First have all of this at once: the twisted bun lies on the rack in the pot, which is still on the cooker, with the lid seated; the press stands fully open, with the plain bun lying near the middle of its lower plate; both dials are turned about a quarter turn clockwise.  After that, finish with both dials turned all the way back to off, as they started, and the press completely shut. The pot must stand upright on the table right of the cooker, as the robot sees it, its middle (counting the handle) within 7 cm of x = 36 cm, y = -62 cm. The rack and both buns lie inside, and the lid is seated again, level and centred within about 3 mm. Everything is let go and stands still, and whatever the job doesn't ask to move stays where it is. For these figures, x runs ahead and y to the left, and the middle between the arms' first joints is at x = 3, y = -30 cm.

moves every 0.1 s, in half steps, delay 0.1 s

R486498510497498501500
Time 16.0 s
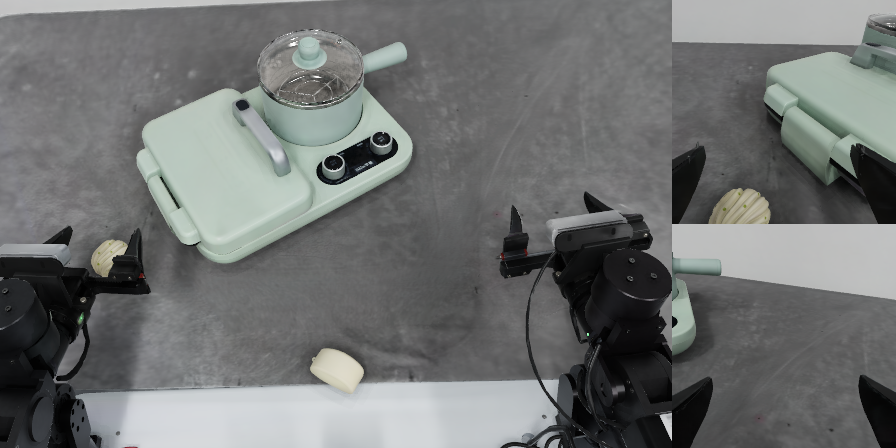C557 R562651359491518598599488512087 L423655353510521597599492491087

R475494520496498500500
R463482531496498500500
R460470541497498501500
R455470545496498502495
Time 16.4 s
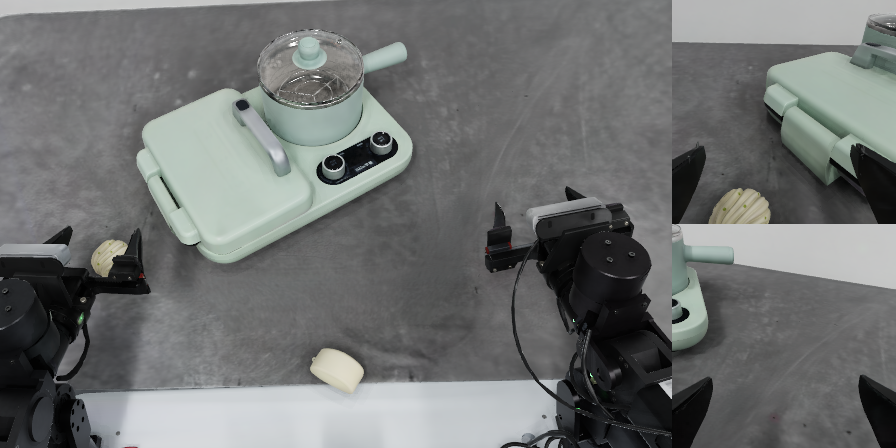C557 R556652363488525596598487516087 L423655353510521597599492491087

R453472544496498502495
R454474542496498502495
R454476542493498503500
R453480541492496502500
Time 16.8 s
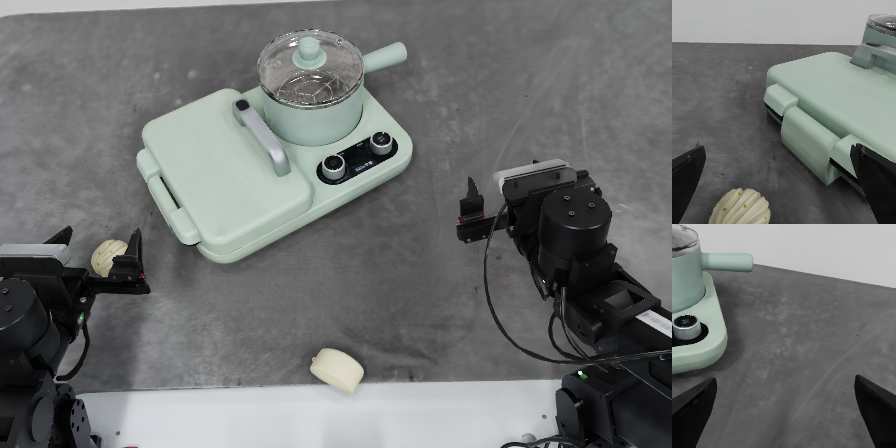C557 R547649370485530594597488519082 L423655353510521597599492491087

R453482541492496502500
R454486539492496502495
R451486540490498501495
R452488538488496500495
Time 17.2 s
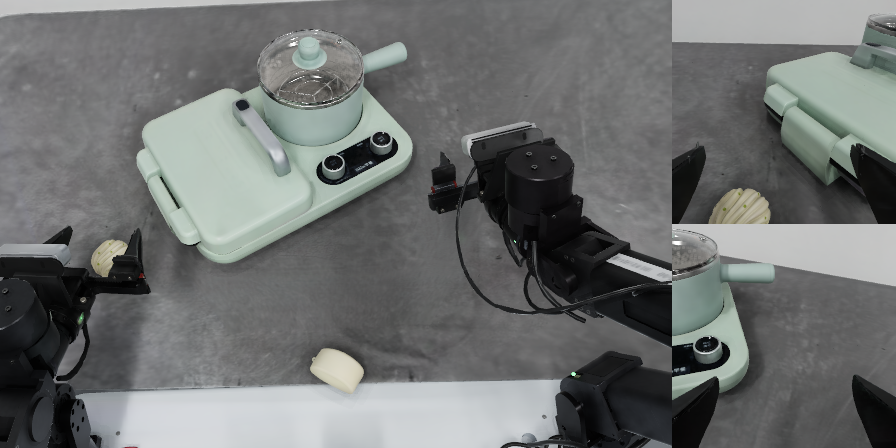C557 R538645378482535592597489523078 L423655353510521597599492491087

R452490538489496498500
R452492538488496500500
R450492537488496500500
R452492538488496500495
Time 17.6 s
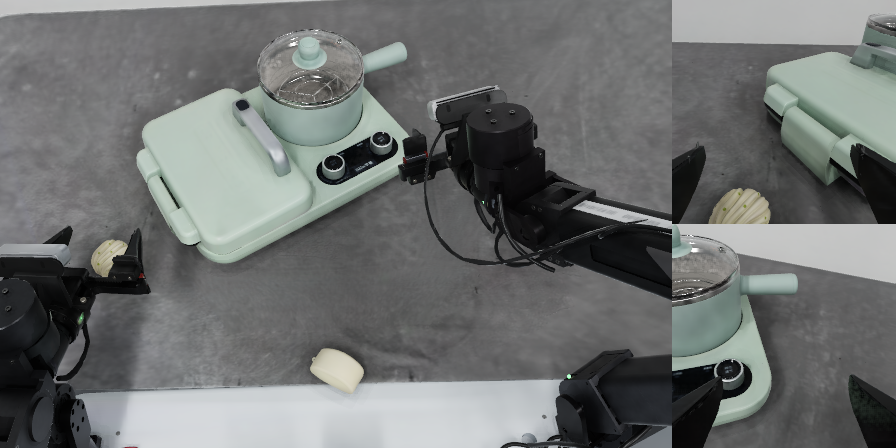C557 R530643385480540589596490526075 L423655353510521597599492491087

R450494537487494499495
R449494536487494499495
R449494536487494499500
R449496536487494499500
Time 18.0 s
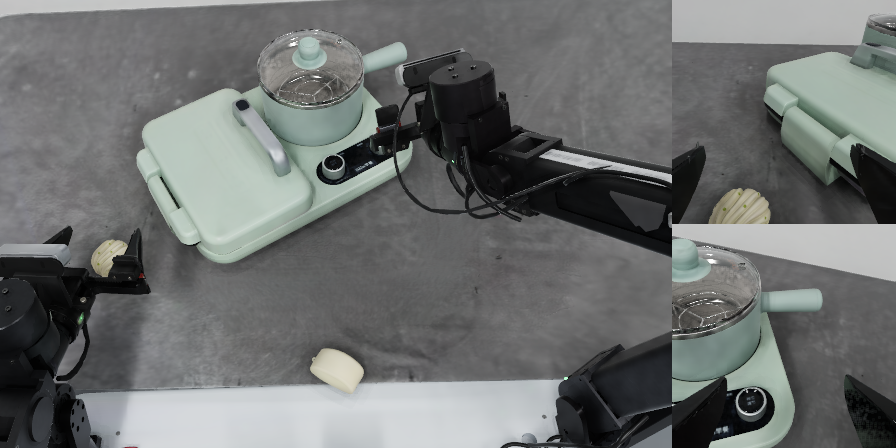C557 R520640393477547585595492530069 L423655353510521597599492491087

R449496536487494499500
R448496533487494499500
R450496534487494499500
R450498534487494499494
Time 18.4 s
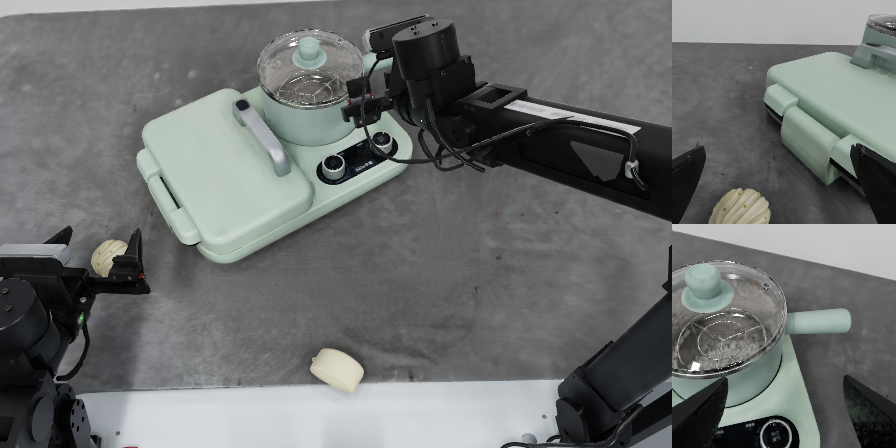C557 R511638401475552581594494533069 L423655353510521597599492491087

R450500534487494499494
R449500532487494499495
R453500529488494497500
R457502527488494497500 L496510500490498501500
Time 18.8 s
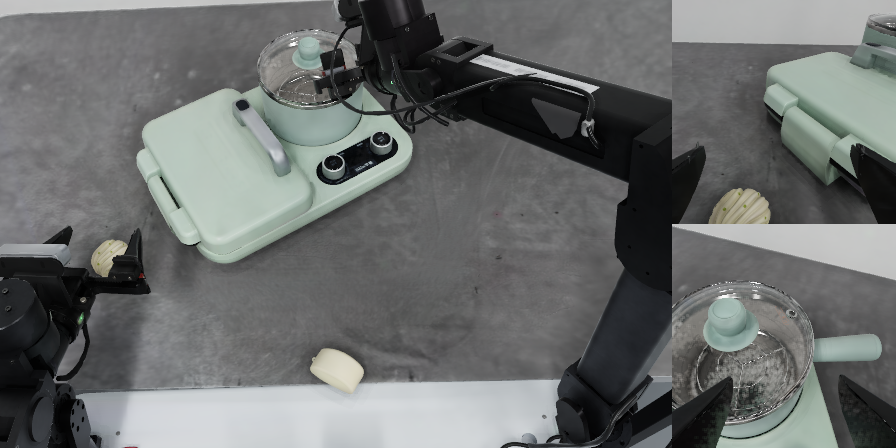C557 R502635408472557577593496537062 L423655353510521597599492491087

R461504525488494497500 L491522499480496502500
R463504521488496497500 L488528500473494504500
R464504520489496498500 L486526500471494505500
R467506519489496498495 L484526499471494505495
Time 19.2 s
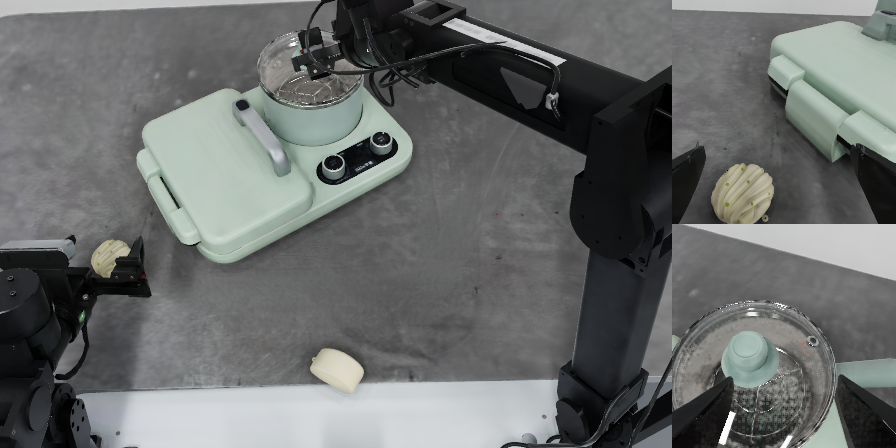C557 R495633414471562573592497539062 L422661352508535593600492494087

R469508518489496498495 L484524499472494506495
R471508515491496499500 L486524500475494506500
R474508514491496499500 L486520500475494506500
R474508514492496497500 L487518501478496505500
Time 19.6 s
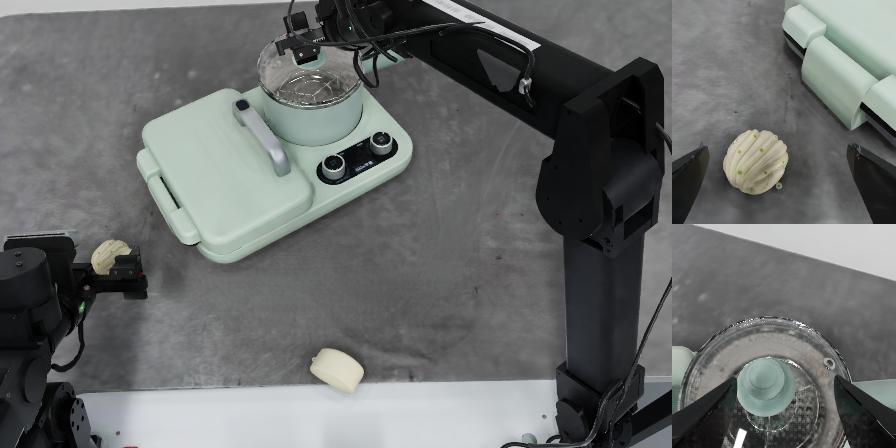C557 R490632418469565570591498541058 L419667352504553585600494499083

R475510513492496497500 L487516501481496504500
R476514511492498497500 L487514501481496504500
R477514509492498497500 L489510502483496504500
R485514505494498498500 L492504502491496504500
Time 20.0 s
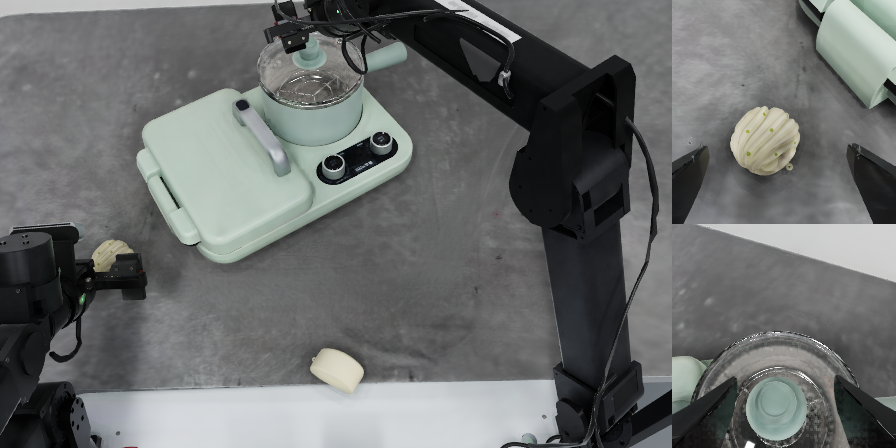C557 R486631421469566568590499543058 L417672351501565576600496502083

R490522501 L492504502491498504500
R492526502 L491506504491498504500
R492526502 L493504503492498502500
R493528500 L495502504493498503495
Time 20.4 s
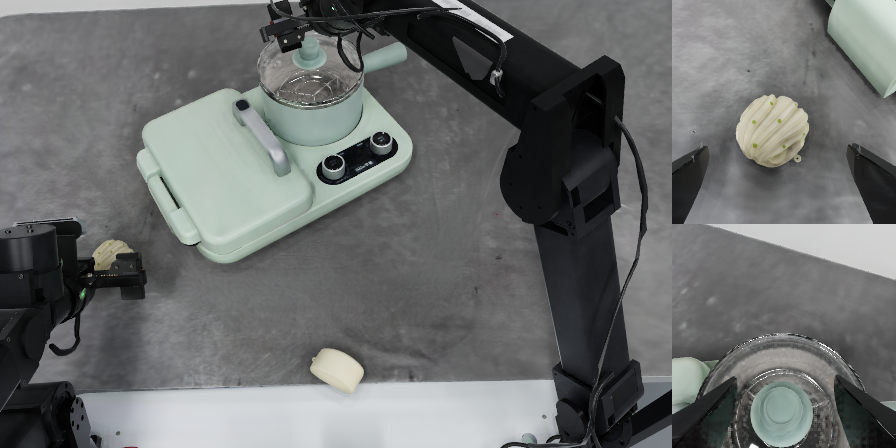C557 R485632421468567567590500543058 L416674351499570571600497504083

R493528500 L492500505493498503495
R494522501 L495498504
R494516501 L498494503
R494512501 L498494503
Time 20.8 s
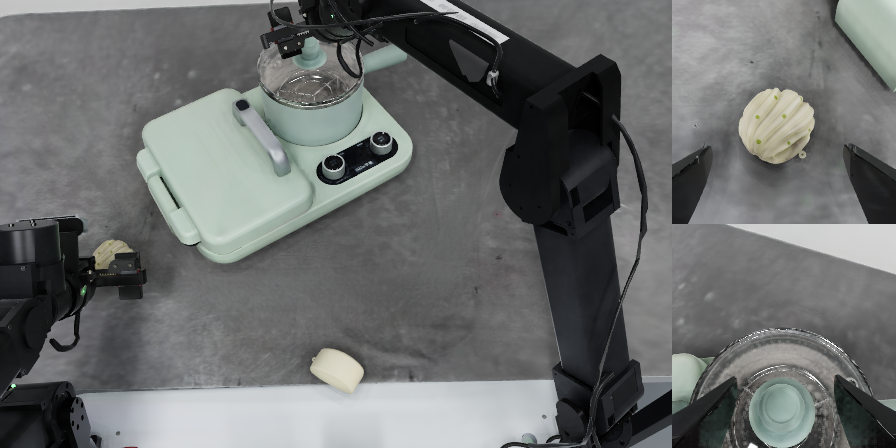C557 R485635421469568567590500543058 L416675351498573568600498505078

R496514500 L498494503
R496514500 L498494503
R496512500 L498492503
R496510500 L498494503
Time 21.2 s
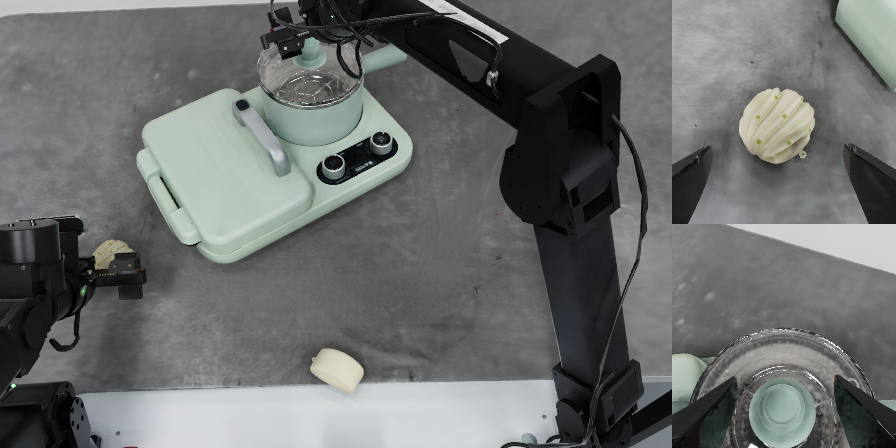C557 R485635421468568566590500543058 L416675351498573568600499505078

R496508500 L499496502
R497504501
hold
hold
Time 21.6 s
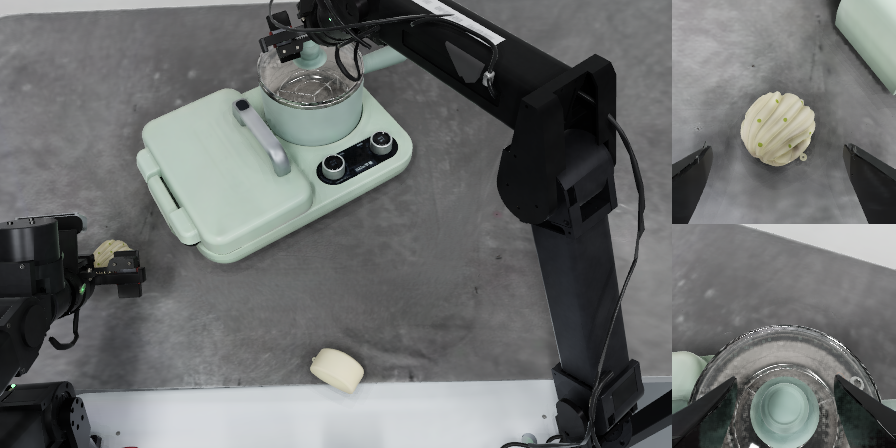C557 R484637421469568566590500543058 L415675351498573568600499505078

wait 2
R500508496498500499494 L500512512
R503520492498498499494 L498524522
R503526492498498499493 L497532534500498500493
R504520493 L497534538502498501494
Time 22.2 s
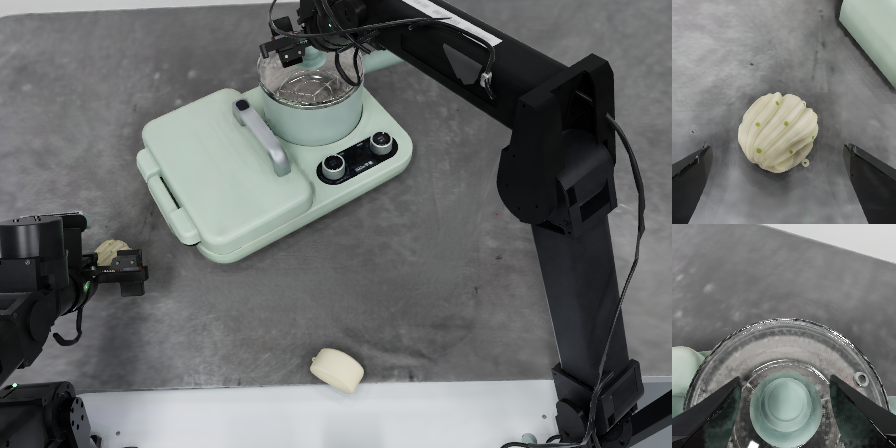C557 R484640421469570565590500544052 L415678353497574567600499505077

R501506498 L498524532504498500493
R503504499 L498514525
R503500499502500501492 L499506513504500498490
R503496499502500501492 L501504506501500498492
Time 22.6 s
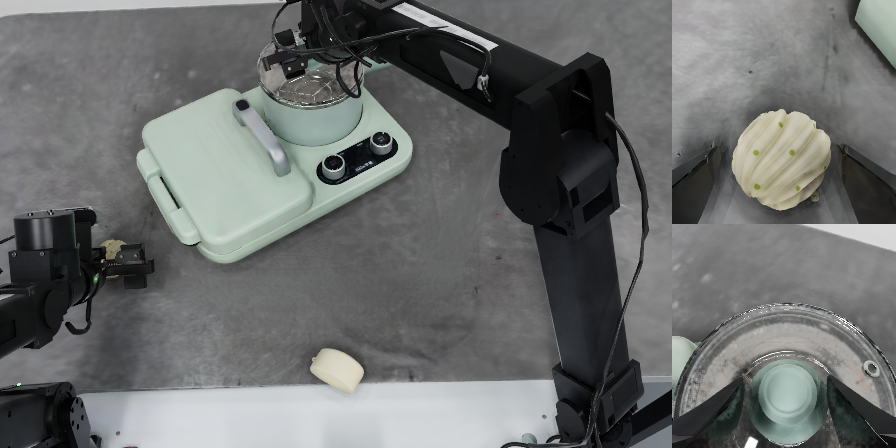C557 R485644420469570564590500544047 L415683358496574567600500506068

R503492499502500501464 L503504502501500498467
R503494499501500498468 L502504501501500498471
R503498495498500499480 L500502500501500498483
R503498495498500499480 L501502498500500500487
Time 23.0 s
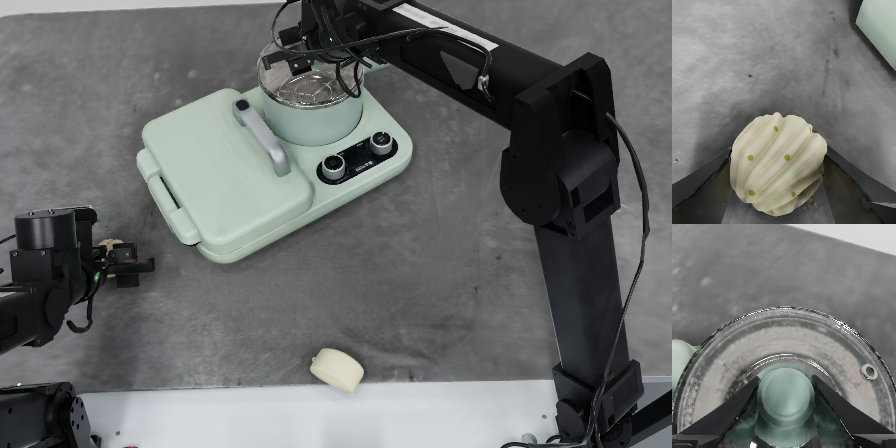C557 R485643420469569565590500544030 L415683359496574567600500506047

R502498497498500499480 L504502498500500500487
R502498497 L501502498500500500487
R502492497 L498484496
R501486498 L500468493
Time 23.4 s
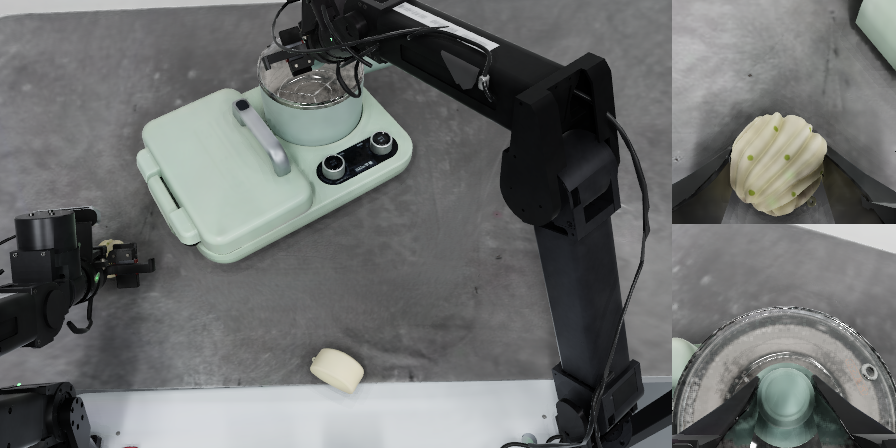C557 R485643420469569565590500544030 L414683359496574567600500506047

R500480500 L502444489
R499474502 L502438485
R499474502 L502442482
R495476508505500503490 L501466484494500498490
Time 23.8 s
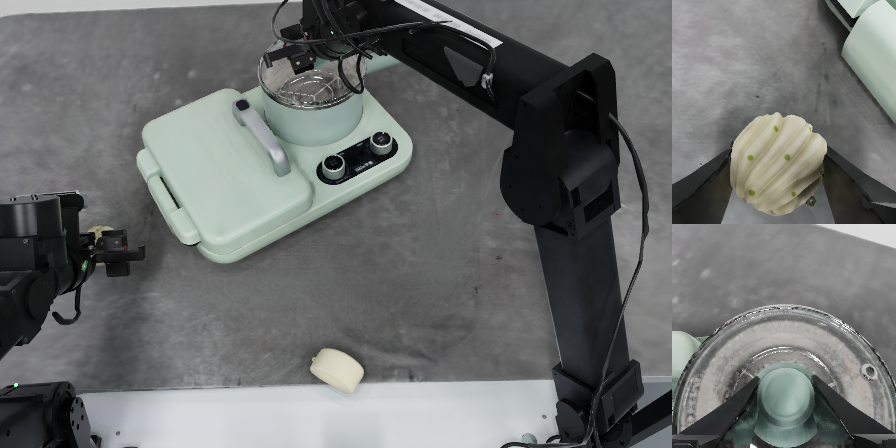C557 R486641419470572563590499544030 L414672358496572569600500506047

R494452510507500504490 L502472485
R494428510507500504490 L503466488
R494432510507500504490 L503474492
R496458507505500503490 L502490497
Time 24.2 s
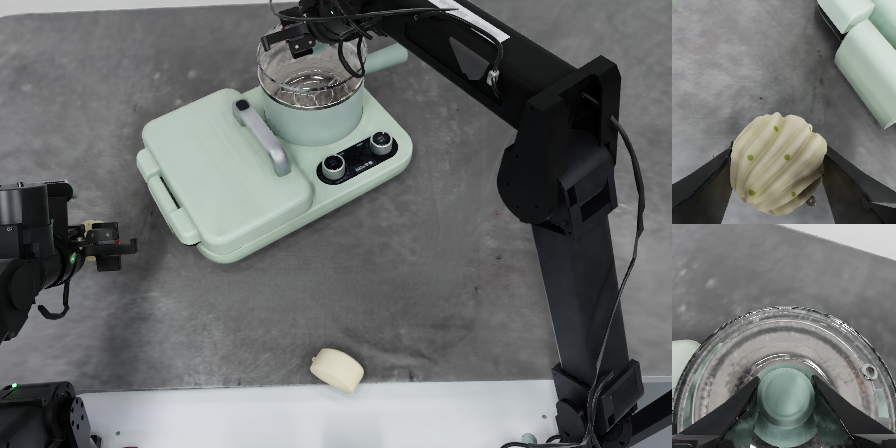C557 R485633419469571563590500544030 L414665356496573568600500506047

R497484505 L502500497
R496484507
R494480510508500503490 L503496499
R492482512508502503490 L503496502
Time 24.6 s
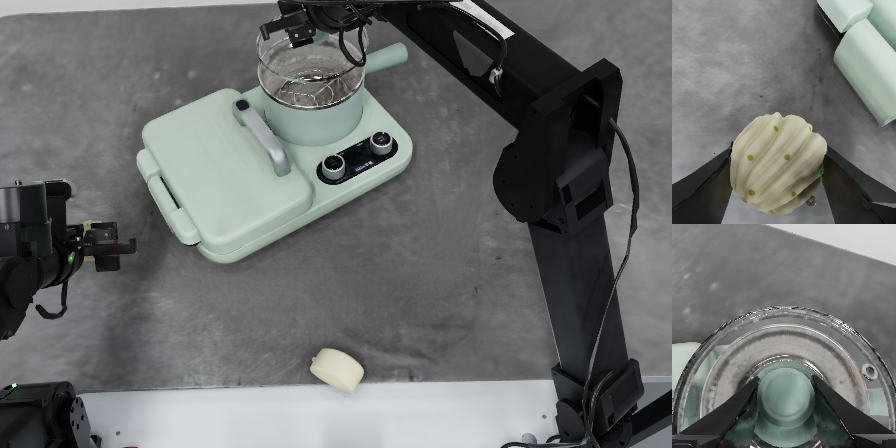C557 R486631419470572562590500544030 L414665355496574567600500506047

R494484510508502503490
R495484511507502504490
R497486512507502504490
R497486512508502503490
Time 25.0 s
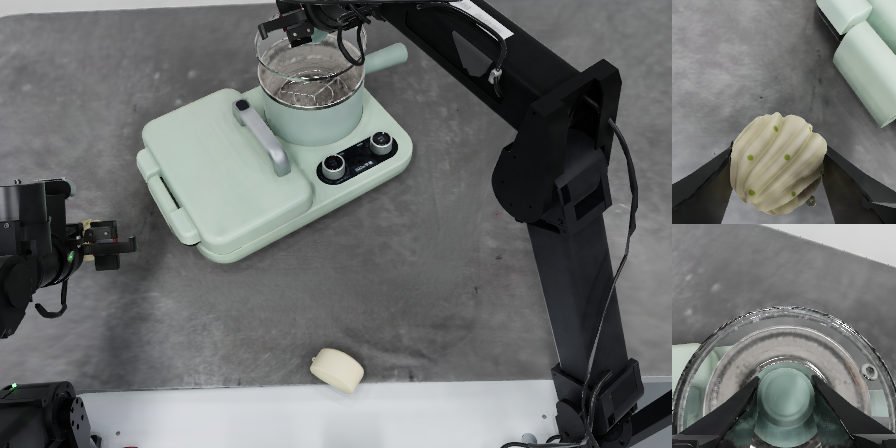C557 R485630419469572563590500544030 L415665356496574567600499506047

R498488511506502502490
R500492507
R498494503
hold
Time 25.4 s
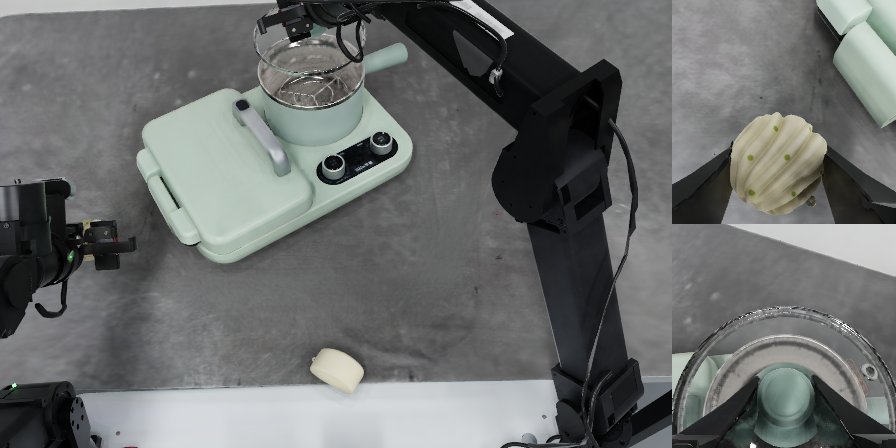C557 R485629420469570565590499544030 L415665356496574567600499506047

hold
hold
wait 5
L511492509500502500490
L522484521500506500490
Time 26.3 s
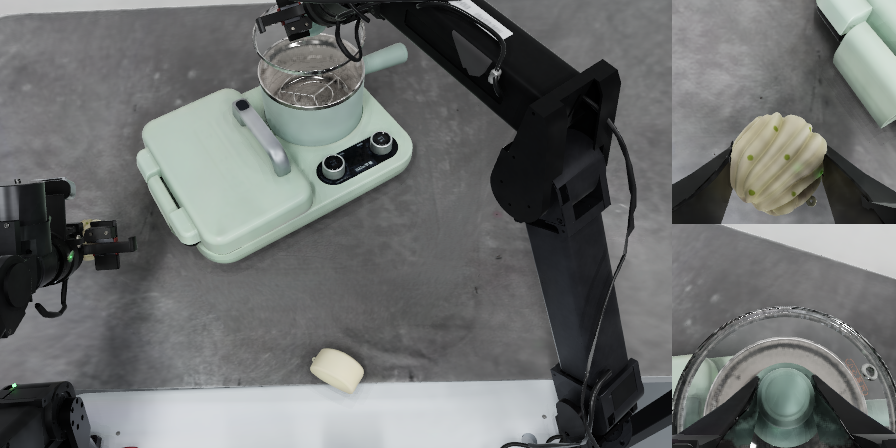C557 R485628420469570565590499543030 L415665356496574567600499506047

L532476532500506500490
L536474537499506502490
L536472540499506502490
L536472540499506502490
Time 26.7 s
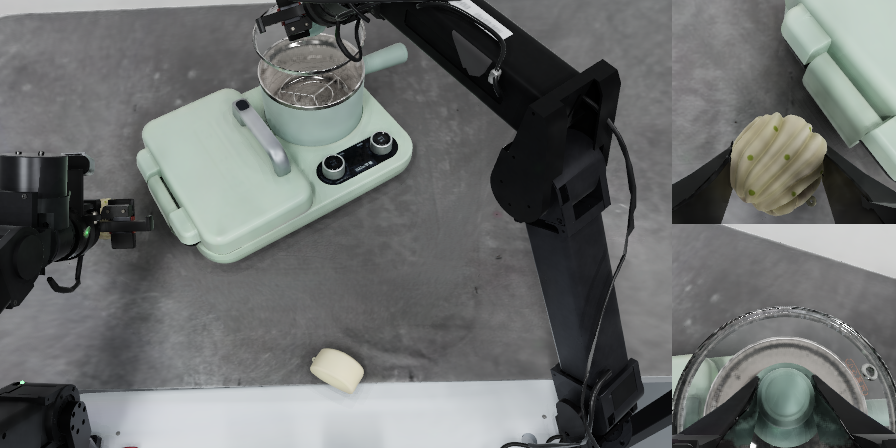C557 R485628420469570565590499543030 L421661361500574567600499501047

L537476538497506501490
L539476539496508502490
L539478539496508502490
L538478536496506502490
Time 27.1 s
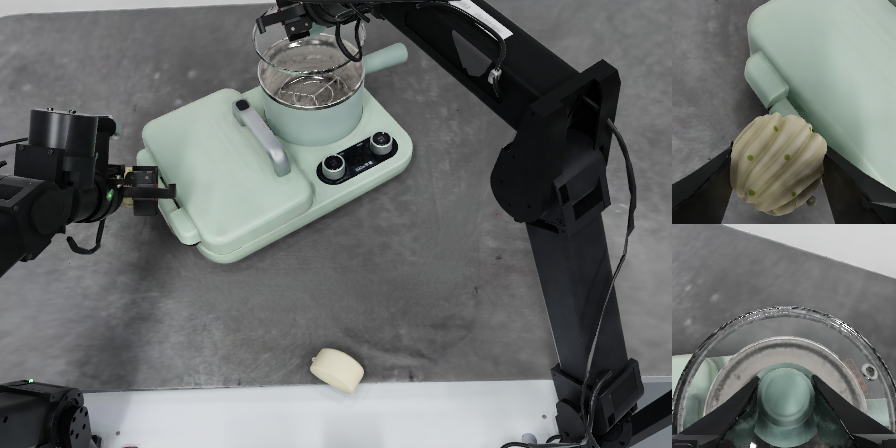C557 R485628420469570565590499543030 L430654371505575566600499494047

L538478536496506502490
L538478536499506502490
L537480538498508503490
L537480538496508502490
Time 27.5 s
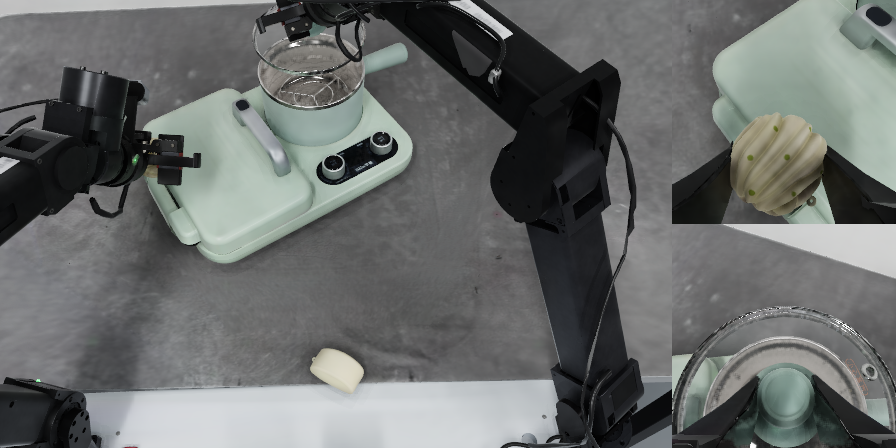C557 R485628420469570565590499543030 L438649378508575565599499489047

L539480539496508502490
L540482537496508502490
L543484537496508502490
L543486537496508502490
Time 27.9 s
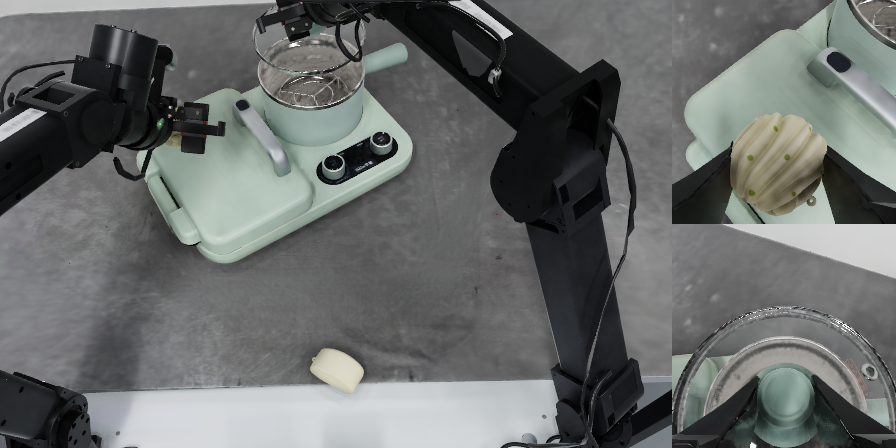C557 R485628420469570565590499543030 L446644387512576564599499483047

R515500502 L542486539496508502490
R531500503 L542488539496508502490
R552498504 L542490539496510502490
R560486507 L545492538495510504490
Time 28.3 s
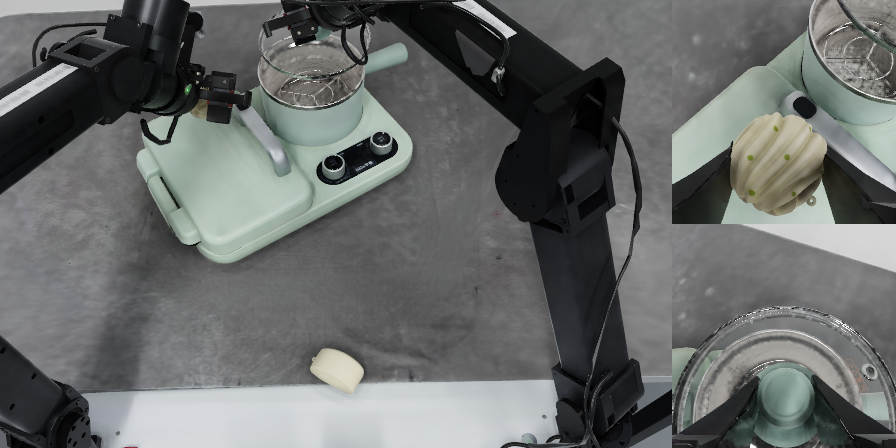C557 R488631420470571564590499543030 L455640395515576563598499478047

R561482508505498503490 L545496538495510504490
R561484505 L545498538495512504490
R559488504 L544502540496512502490
R559488504 L545504541496510502490
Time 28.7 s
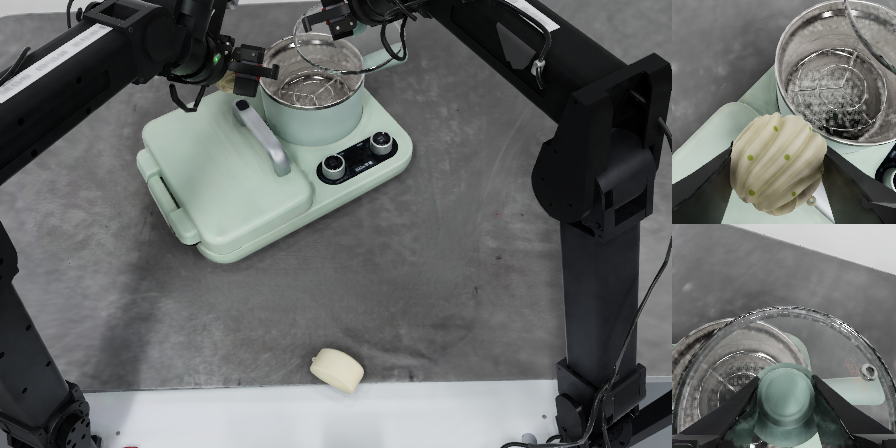C557 R500630421471571565591499542030 L464637403519576562596499472047

R557488503 L548510540495510504490
R559488504 L546514539495512504490
R559488504 L545520538495512504490
R557488503 L545522538496510502490
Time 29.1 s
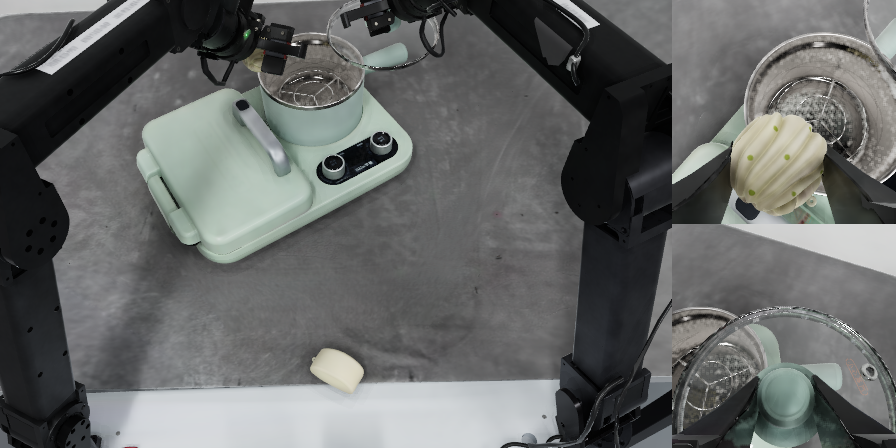C557 R510629422471571565591499542030 L472637411522577560594499467047

R558488502 L546528539496510502490
R557488500 L546532539495512504490
R549488501 L543538537497512505490
R539490501 L542542534497510505490
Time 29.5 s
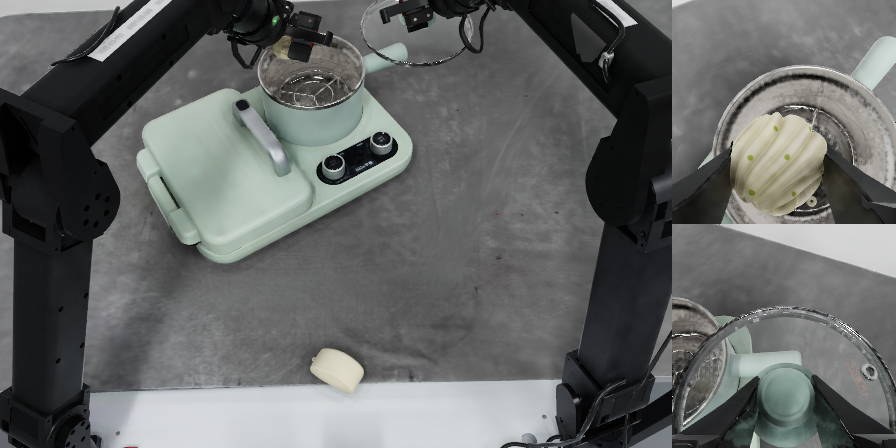C557 R523629424471570565591499542030 L482640420526577558592499461047

R520490498501494503490 L542544534496510502490
R505492496 L542548534496510502490
R496492495 L527562522495506504490
R495490497 L514576511495504504490
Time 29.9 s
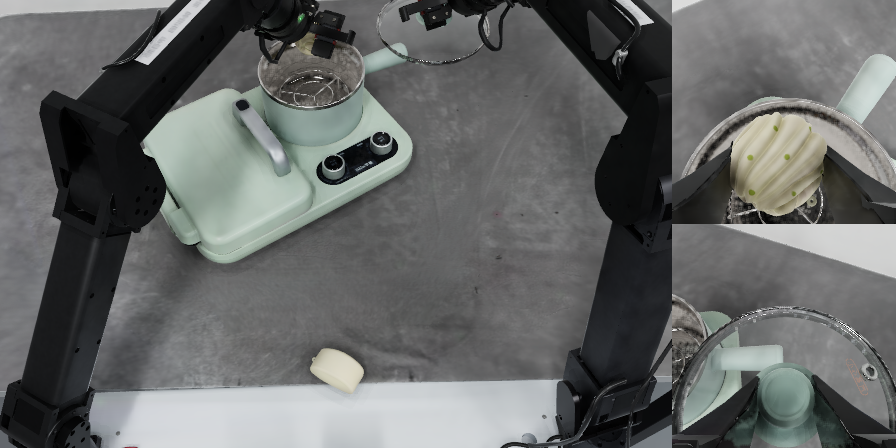C557 R528628424471571564591499542030 L489646427529577557590499456047

R498490496 L509574508
R498490496 L507568512
R499492497 L505552508
R499494497 L501542506
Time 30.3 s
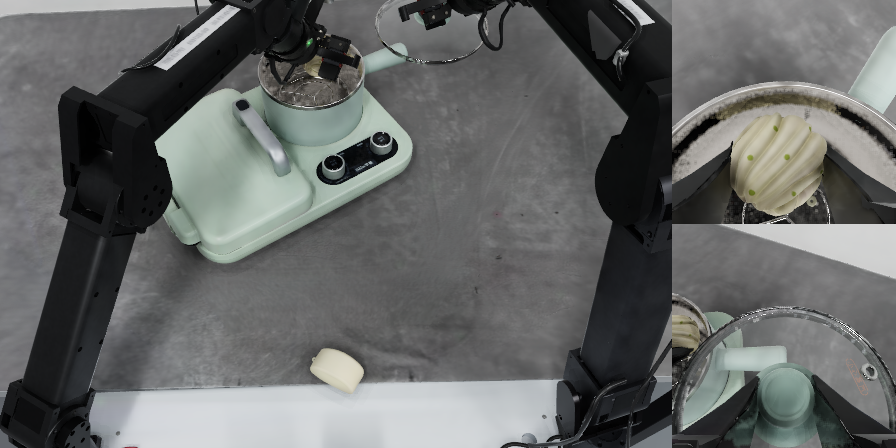C557 R527628424469570564590500543030 L491657428529578555589499455047

R500496500 L501528503
L499518502
L499512502499502502515
L497510501499502502515
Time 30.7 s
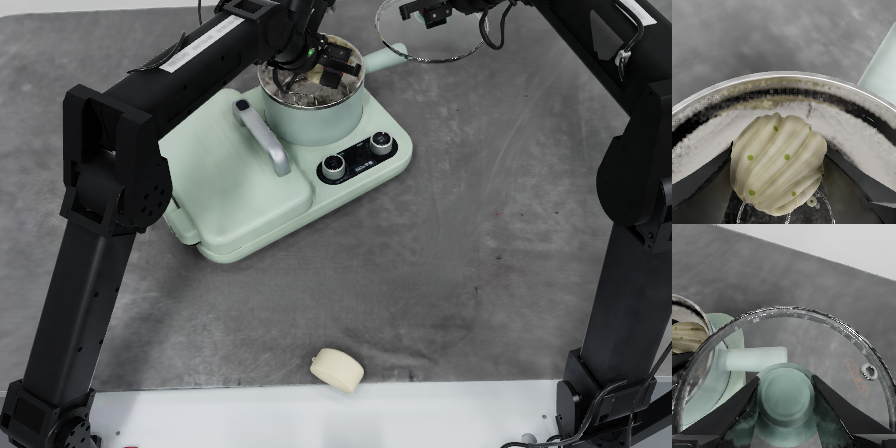C557 R527627424469570564590500544030 L491660429529578556589499455049

L494492494499500502513
L491478487
L488452478
L484436473
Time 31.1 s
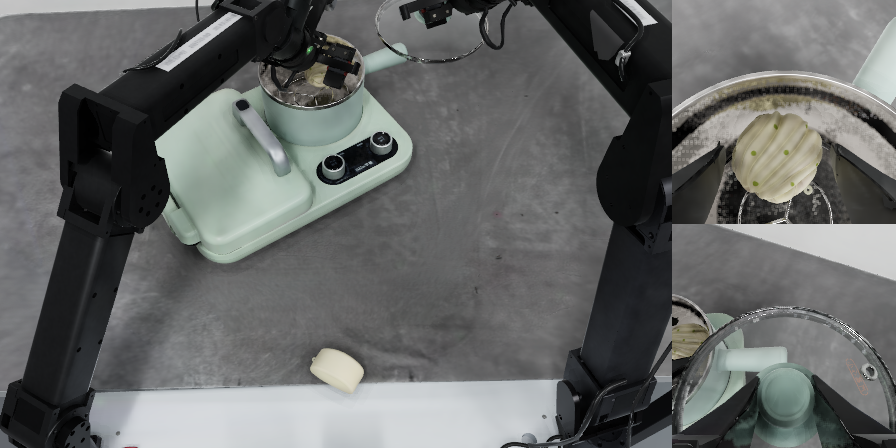C557 R527627424469570564590500544030 L491657427529578555589499455063

L484432473
L485432471506486502500
L484436469512476503500
L491452477511478502500
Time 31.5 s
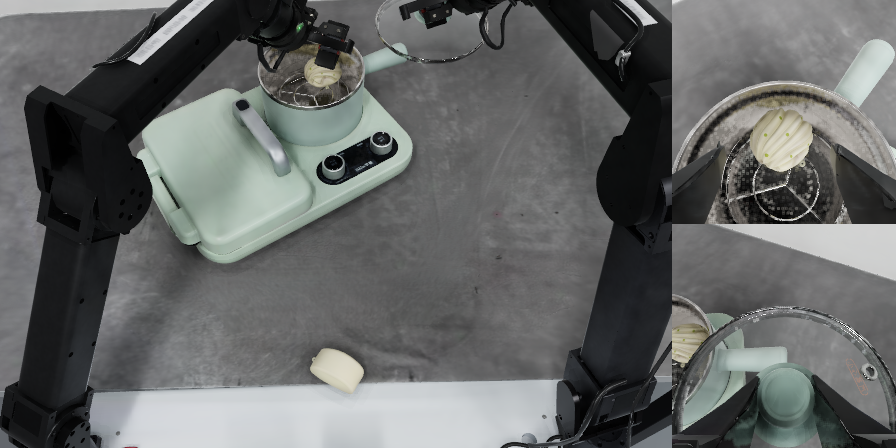C557 R527627424469570564590500544030 L488644423527576559591500458063

L489464476513474501500
L484476466517466504500
R482502498 L476480456521460504500
R466502497 L483480452526460500500
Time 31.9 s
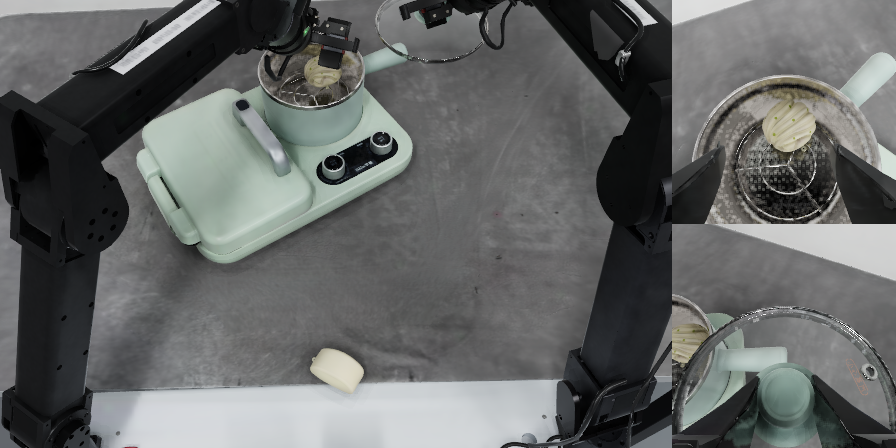C557 R527627424469570564590500544030 L486637416514571569596506474063

R446506496 L477494450524460499500
R436510497 L475500451523458501500
R435516499 L474506448523458501496
R436514500 L475508446523460501500
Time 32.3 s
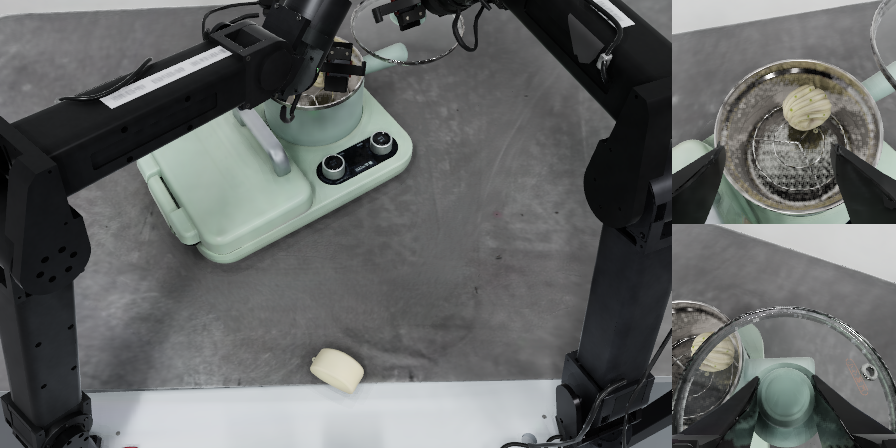C557 R517627422467569564589500545030 L483636406496560580600509497062

R438512501 L473512450522462500500
R439512499 L472514454521464501500
R440516497 L473516457521466501500
R441518496 L476518459519470503500
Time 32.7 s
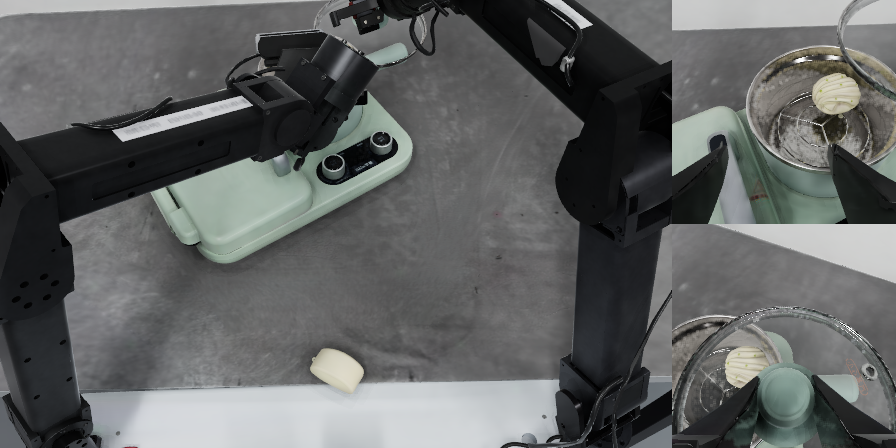C557 R504628422467569565589500546030 L480639396479550584598509519059

R447518497 L479518463518472502500
R452516498 L478520467516474501500
R458514499 L481528471515476502500
R461514499 L484530473514478504500
